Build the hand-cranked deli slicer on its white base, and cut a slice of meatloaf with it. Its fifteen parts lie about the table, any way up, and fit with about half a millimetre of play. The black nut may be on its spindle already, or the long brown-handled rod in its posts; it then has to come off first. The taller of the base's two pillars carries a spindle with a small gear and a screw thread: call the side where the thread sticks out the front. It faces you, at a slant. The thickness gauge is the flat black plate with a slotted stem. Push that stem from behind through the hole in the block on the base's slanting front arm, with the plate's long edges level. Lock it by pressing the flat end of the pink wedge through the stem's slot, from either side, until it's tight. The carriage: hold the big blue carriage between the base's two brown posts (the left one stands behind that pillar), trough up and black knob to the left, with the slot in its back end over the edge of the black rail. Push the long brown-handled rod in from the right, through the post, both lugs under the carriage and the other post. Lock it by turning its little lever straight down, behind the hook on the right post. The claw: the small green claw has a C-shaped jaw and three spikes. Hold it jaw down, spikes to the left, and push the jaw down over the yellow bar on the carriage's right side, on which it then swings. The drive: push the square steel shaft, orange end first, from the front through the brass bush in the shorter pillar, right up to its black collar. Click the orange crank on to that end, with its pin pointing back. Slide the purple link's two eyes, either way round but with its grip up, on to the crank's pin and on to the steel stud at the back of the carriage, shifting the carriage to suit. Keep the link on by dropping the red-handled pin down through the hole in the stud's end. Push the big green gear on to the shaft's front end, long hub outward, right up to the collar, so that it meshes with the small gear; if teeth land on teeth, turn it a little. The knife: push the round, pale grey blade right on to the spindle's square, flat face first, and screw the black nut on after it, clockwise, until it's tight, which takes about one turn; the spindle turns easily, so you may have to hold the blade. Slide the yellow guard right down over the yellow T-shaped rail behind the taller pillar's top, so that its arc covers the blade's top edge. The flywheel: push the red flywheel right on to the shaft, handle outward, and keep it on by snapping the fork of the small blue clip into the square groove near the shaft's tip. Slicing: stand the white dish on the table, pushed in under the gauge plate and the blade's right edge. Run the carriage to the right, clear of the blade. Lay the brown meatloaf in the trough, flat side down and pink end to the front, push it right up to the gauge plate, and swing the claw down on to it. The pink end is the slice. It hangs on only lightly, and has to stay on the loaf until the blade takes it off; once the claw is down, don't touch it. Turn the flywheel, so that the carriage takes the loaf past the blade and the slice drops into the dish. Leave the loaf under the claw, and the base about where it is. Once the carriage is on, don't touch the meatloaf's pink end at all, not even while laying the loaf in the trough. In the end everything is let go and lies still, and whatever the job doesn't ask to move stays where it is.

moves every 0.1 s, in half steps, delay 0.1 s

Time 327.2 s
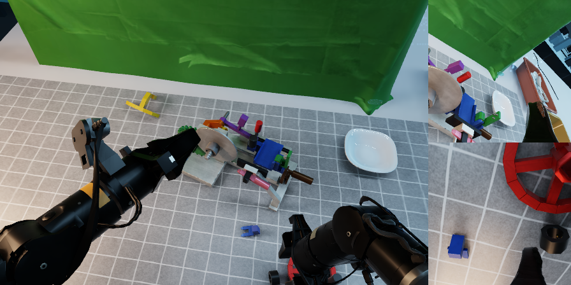C555 R535648285477597499513502401042 L487588316563520575564431465035

R497504492 L378568466513502587500
R497504492 L376572465508498582500
R497504492 L374572465504496579500
R497504492 L384568463498494569500
R497502492 L394562464495494562500
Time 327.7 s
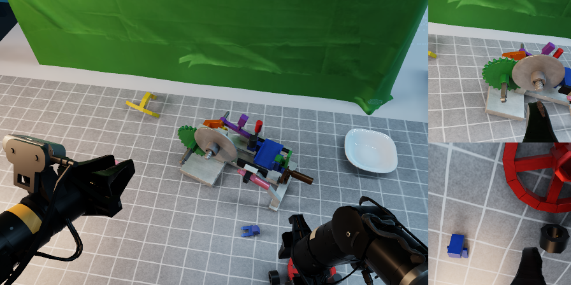C555 R535648285477597499513502401042 L461598311544543579590480461035

R499502492 L415552466492494548500
R499502496 L430544472492494538500
R499502496 L460532479492496522500
R499502496 L481524485492498512500
R499502496 L494518489492498503500
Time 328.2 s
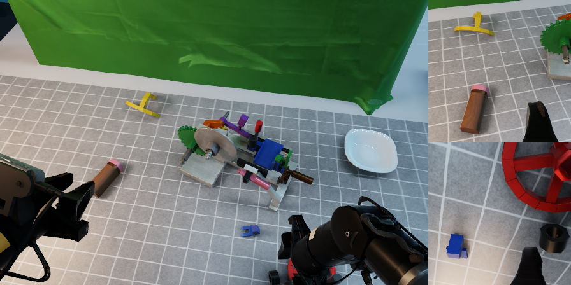C555 R535648285477597498513501401042 L449603308530552580593502464035

R499502496 L498516490494498499500
R499500496 L500514490493498497500
L500514490493500497500
L502514489493500497500
L501514492493500497500
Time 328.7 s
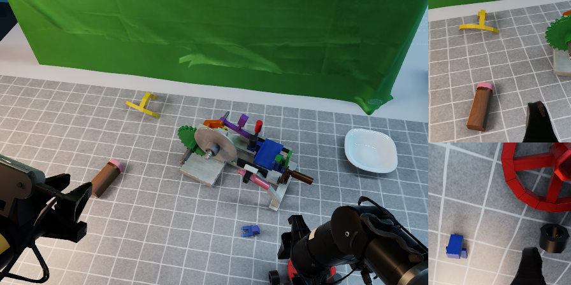C555 R535648285477597498513501401042 L448604308528553580593505464035

L503514491493498495500
L503514491493498495500
L503514491493498495500
L503514491493500495500
L503514491493500495500
